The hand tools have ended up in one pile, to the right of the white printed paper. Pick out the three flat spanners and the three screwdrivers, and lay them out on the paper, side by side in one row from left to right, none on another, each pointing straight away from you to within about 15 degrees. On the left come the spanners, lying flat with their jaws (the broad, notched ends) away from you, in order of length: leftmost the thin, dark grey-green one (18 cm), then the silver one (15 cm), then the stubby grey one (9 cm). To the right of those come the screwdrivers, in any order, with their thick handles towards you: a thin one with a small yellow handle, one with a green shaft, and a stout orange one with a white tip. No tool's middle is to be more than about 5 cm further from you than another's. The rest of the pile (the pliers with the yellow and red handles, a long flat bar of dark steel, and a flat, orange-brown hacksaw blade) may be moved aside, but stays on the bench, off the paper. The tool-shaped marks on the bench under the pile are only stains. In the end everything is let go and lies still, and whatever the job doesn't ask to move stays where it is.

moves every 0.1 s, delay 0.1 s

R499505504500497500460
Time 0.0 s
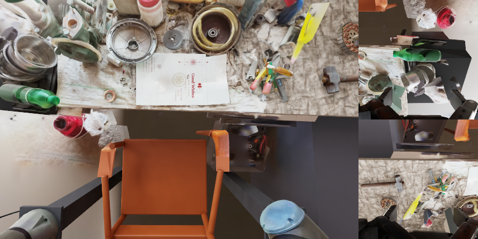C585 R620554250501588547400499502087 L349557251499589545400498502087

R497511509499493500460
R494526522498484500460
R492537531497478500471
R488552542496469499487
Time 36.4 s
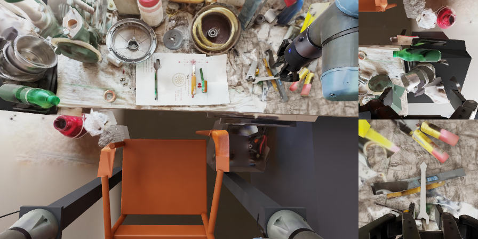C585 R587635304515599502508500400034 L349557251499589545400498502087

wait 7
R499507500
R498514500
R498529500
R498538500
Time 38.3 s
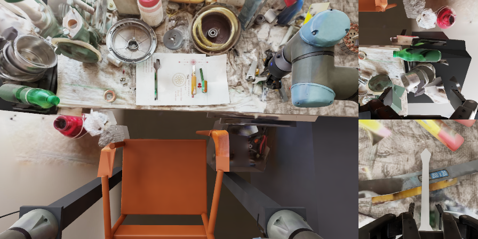C585 R587655304515599501508500400033 L349557251499589545400498502087

R501500500500499501467
R501500501501499500483
R500500500500500500485
R500500500500501500485
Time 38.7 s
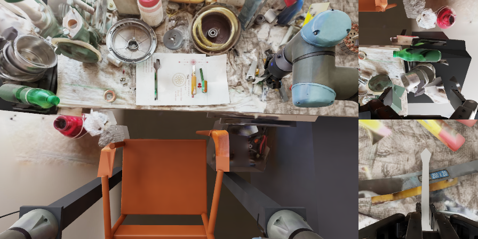C585 R587655304514599501509500400014 L349557251499589545400498502087

R501498496500500500486
R502496493
R503489488
R503483488
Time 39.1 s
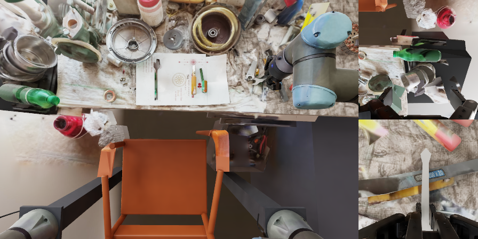C585 R587655302514599501509500400014 L349557251499589545400498502087

R502469492
R501460496
R501461501
R501472502
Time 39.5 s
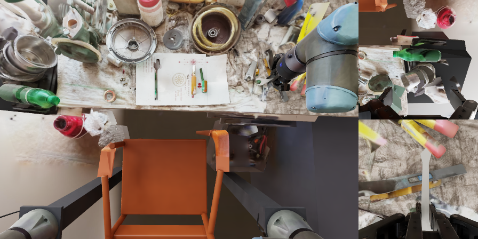C585 R588644299514599501509500400014 L349557251499589545400498502087

R501486502
R500493501
R500497501
R500497501
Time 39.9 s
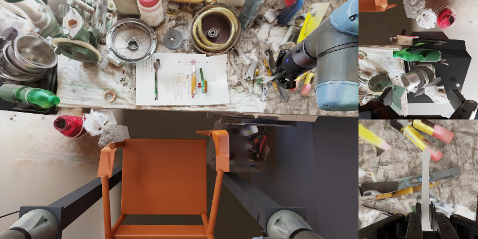C585 R588639299514599501509500400014 L349557251499589545400498502087

R500498501
R500497501
R500498501
R500498501
R500498501
R500498501
R500498501
R500498501
R500498501
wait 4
R494500500500503500490
R488500501500506500490
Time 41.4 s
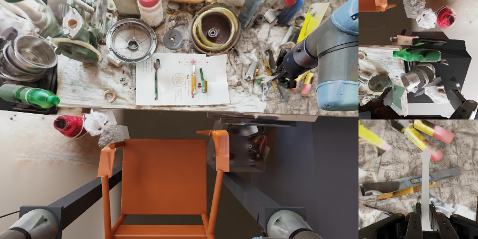C585 R588639299514599501508500400014 L349557251499589545400498502087

R472501502500514501490
R460502502499519502490
R442502504500528503490
R432502505500532503490
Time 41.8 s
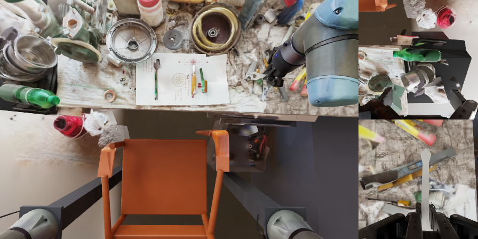C585 R579638300513599500494500400014 L349557251499589545400498502087

R425503505501535503490
R424502504500535503490
R424502505501536502490
R424502505501536502490
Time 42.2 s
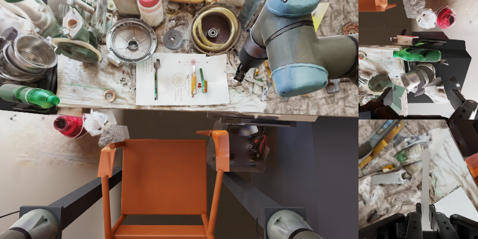C585 R550638303507600496448500415014 L349557251499589545400498502087

R424503505502536502490
R424503505502536502490
R424503505502536502490
R424503505502536502490
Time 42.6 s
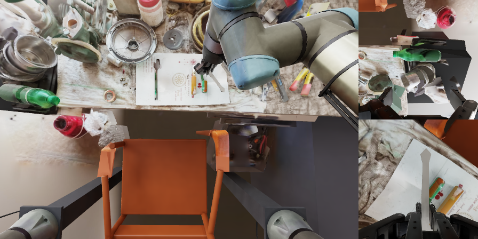C585 R522638305503600496415500447014 L349557251499589545400498502087

R427504505502534501490
R430505505502533500490
R446518503502526500490
R461531502502519500490
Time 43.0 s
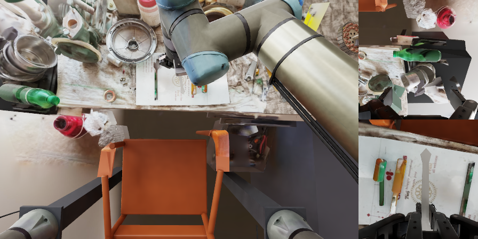C585 R495639307500600499401500488014 L349557251499589545400498502087

R481539501501509500490
R491538501500504500490
R499529500
R500522498
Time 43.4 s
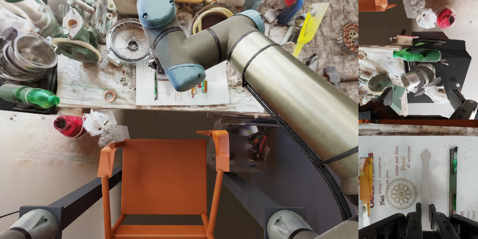C585 R488650308500600501400500500014 L349557251499589545400498502087

R501511499
R501507498
R501504499499500499515
R501504499499500499515
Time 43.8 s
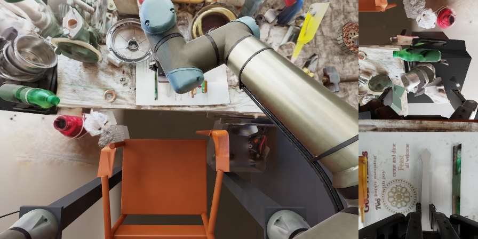C585 R488654308500600500400500500014 L349557251499589545400498502087

R501504499500500500515
R500503499500500500506
R500503499
hold
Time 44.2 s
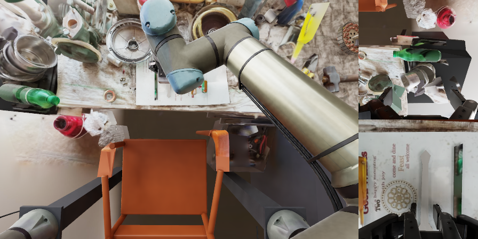C585 R488654308500600500400500500029 L349557251499589545400498502087

R500503499
R500503499
R500502499
hold
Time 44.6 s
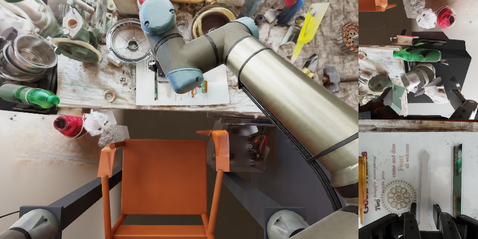C585 R488654308500600500400500500029 L349557251499589545400498502087

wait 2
R501494500
R501487500
R503467500
R505450502
R522448502501501501511
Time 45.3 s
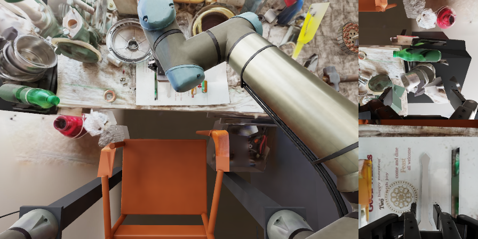C585 R488648307501600499400501500029 L349557251499589545400498502087

R538457502501502502511
R560475501500503503511
R569487502500503504500
R576496501500503504500
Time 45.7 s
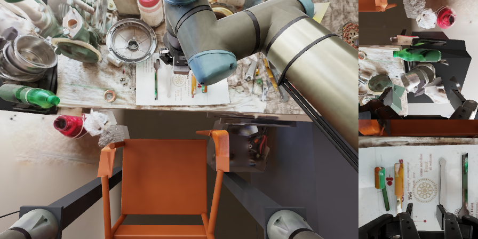C585 R504635308498600500400498503040 L349557251499589545400498502087

R575497501501503503500
R576497501501503503500
R576497502501503503500
R576497502501503504500
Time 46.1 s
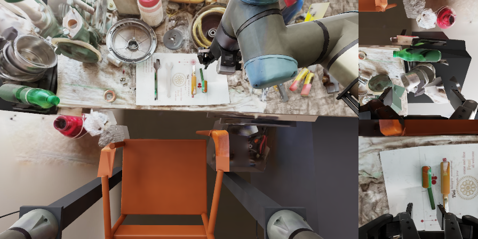C585 R532635308494600500400494507040 L349557251499589545400498502087

R575498501500503504500
R576498501500503504500
R576497501501503503500
R569497501501503503500
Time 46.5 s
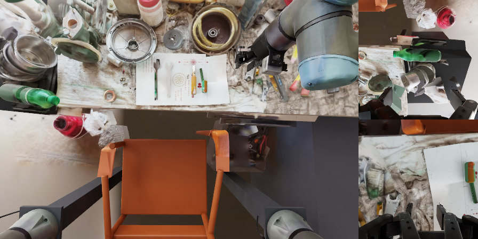C585 R560635308489599500401489511040 L349557251499589545400498502087

R562497501501503503500
R543498501
R529498500
R512498500
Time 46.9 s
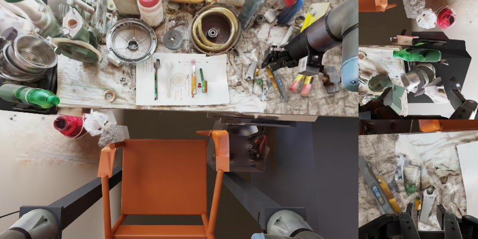C585 R580635308487599502402486514040 L349557251499589545400498502087

R505498500
hold
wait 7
R500506501499500500492
R499513501497500501492
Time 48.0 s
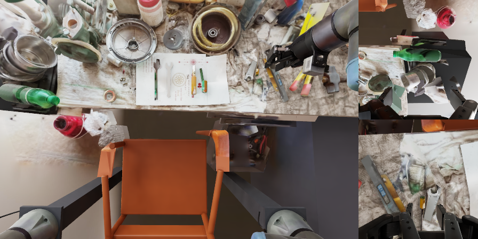C585 R582634308486599502402486514040 L349557251499589545400498502087

R497529501495500501492
R495540501493500501500
R495543501495500500500
R495538500
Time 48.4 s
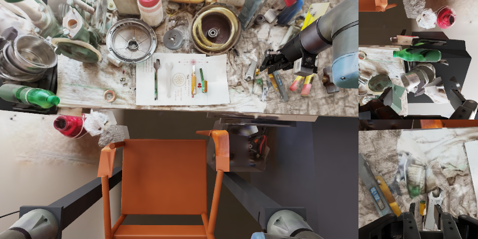C585 R581644308485599496402486515032 L349557251499589545400498502087

R497527499
R497519497
R499509498
R499506498
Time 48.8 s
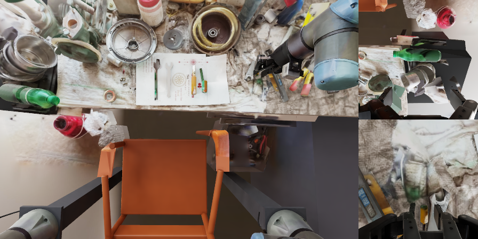C585 R580653309485599495402486515032 L349557251499589545400498502087

R500504499499500500468
R500503499499500500468
R500503499499500500470
R500502499500500500486
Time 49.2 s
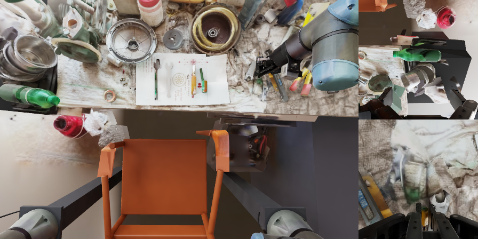C585 R579654308485599495402486515014 L349557251499589545400498502087

R501502499500500500488
R501502499500500500488
R501495499499500500488
R502489499
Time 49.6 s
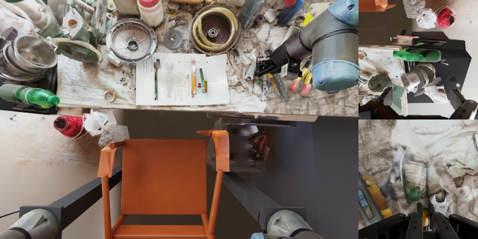C585 R579654308485599495402486515011 L349557251499589545400498502087

R501473500
R501462500
R500463500
R500472500
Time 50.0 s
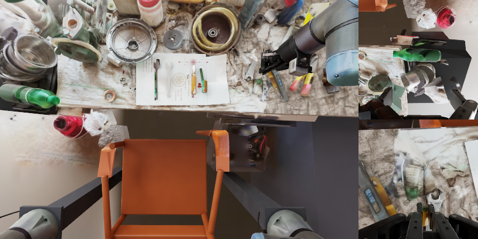C585 R580644308485599494402486515011 L349557251499589545400498502087

R500487500
R500494500
hold
hold
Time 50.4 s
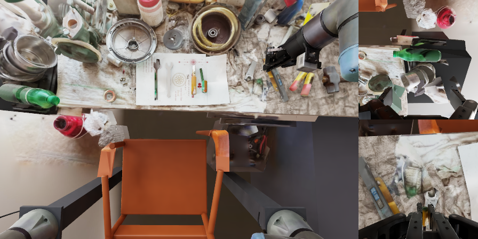C585 R580638308485599494402486515011 L349557251499589545400498502087

R492501496501499499490
R485501493501498499490
R464500483502495496490
R450500476502494495490
R433500467503492493490
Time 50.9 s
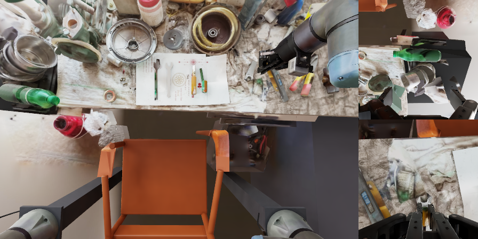C585 R574639306487599495402488512011 L349557251499589545400498502087

R430501465503492493490
R433509467504492493490
R442518472503493494490
R465531482502495496490
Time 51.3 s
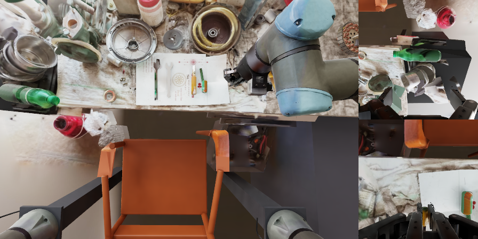C585 R549639294497600498400497502011 L349557251499589545400498502087

R481540490500497498490
R496534497
R498523498
R500510499
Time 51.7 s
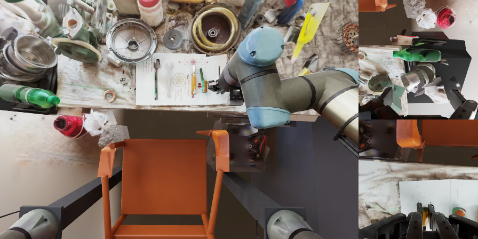C585 R539651289500600500400500497011 L349557251499589545400498502087

R500506499
R500503500500500500515
R500503500500500500515
R500503499500500500515
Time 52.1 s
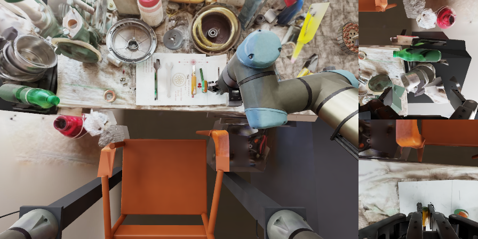C585 R539653289500600500400500497016 L349557251499589545400498502087

R500502499500500500506
R500502499
hold
hold
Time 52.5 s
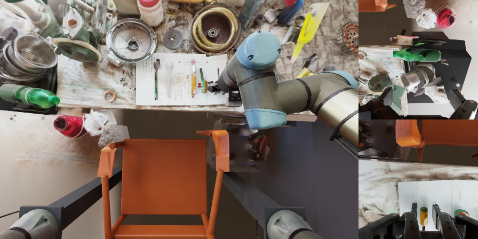C585 R539653289500600500400500497026 L349557251499589545400498502087

R501494500
R501487500
R505468503500502500500
R510456508500504500500
R527458520500510500530
R541470529500514500530
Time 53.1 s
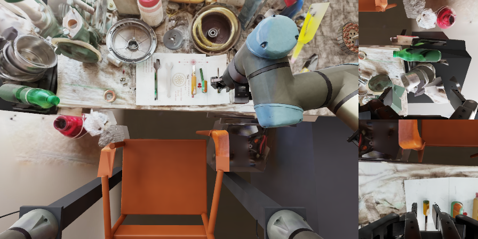C585 R541644290500600500400500499026 L349557251499589545400498502087

R556486538500519500529
R560494541500520500516
R557500539500519500500
R550501535500517500500
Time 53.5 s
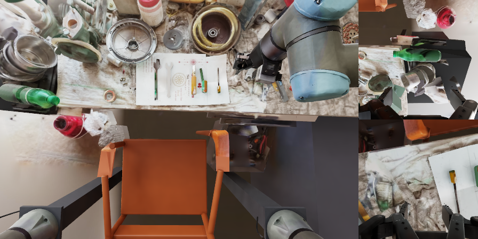C585 R561637304500600500403500523057 L349557251499589545400498502087

R535500524500512500500
R524501516500508500500
R510500506500503500500
R505501503
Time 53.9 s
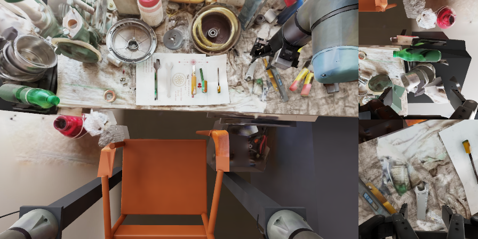C585 R574636312500600500407500537057 L349557251499589545400498502087

hold
hold
R500507501
R500513501
R500528500
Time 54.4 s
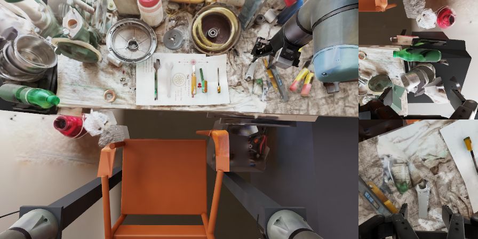C585 R574638312500600500407500537057 L349557251499589545400498502087

R500539499
R500542499
R500537499
R500525499
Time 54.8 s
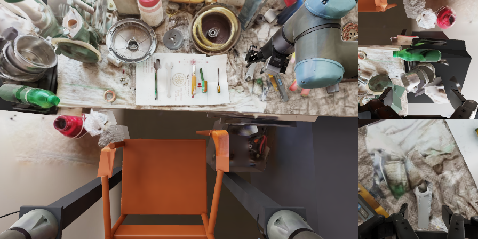C585 R574650313500600500407500537057 L349557251499589545400498502087

R500517498
R500507499
R500504499
R500501499499500500460
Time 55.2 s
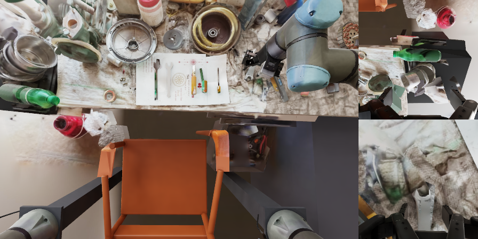C585 R574656312500600500407500537057 L349557251499589545400498502087

R500501499500500500460
R500501500500500500460
R500501500500500500461
R500500500500500500472
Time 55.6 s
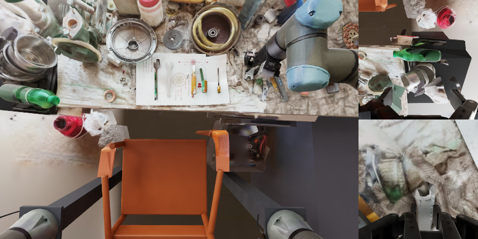C585 R574656312500600500407500537028 L349557251499589545400498502087

R500500500500500500472
R500500499500500500471
hold
hold
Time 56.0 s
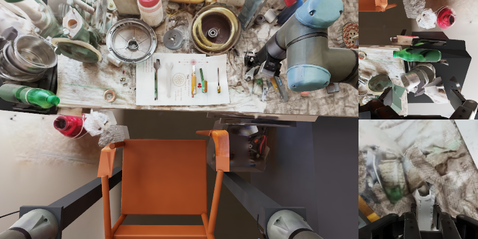C585 R574656312500600500407500537028 L349557251499589545400498502087

hold
R500493499
R500485500
R500467500
R500454502
R500456501
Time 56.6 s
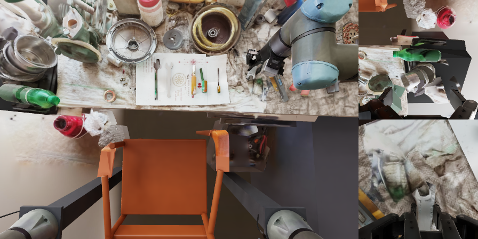C585 R574649312500600500407500537028 L349557251499589545400498502087

R500468501
R500485501
R500492501
R500498501
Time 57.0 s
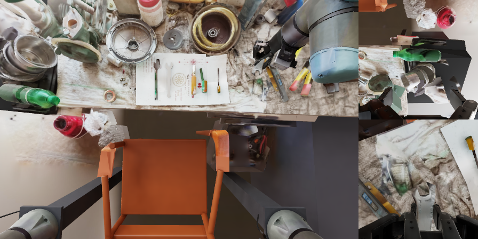C585 R574639312500600500407500537028 L349557251499589545400498502087

hold
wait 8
R496500499500505500490
R491500499500509500490
R479500497500521500490
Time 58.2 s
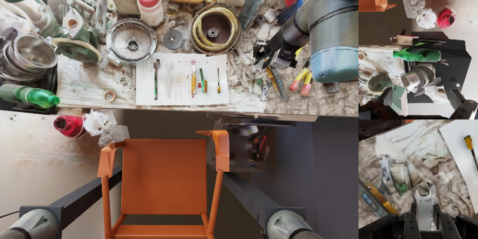C585 R574639312500600500409500540028 L349557251499589545400498502087

R471500496500530500490
R458501493500545500490
R452502492500553500490
R445503492499559500490
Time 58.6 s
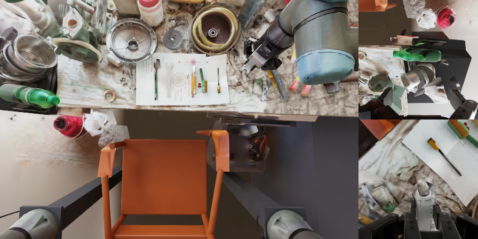C585 R562638311500600500434500575028 L349557251499589545400498502087

R445503492499560500490
R444503492500561501490
R444502491500561500490
R444502491500560500490
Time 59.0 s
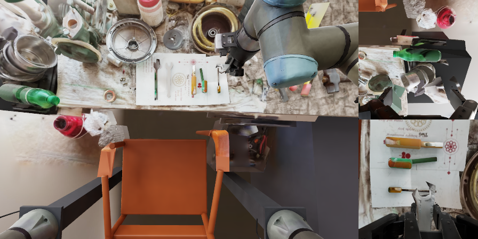C585 R542638308500600500506500600028 L349557251499589545400498502087

R444502491499560500490
R445503491500560500490
R444503492500561500490
R446503491500558500490
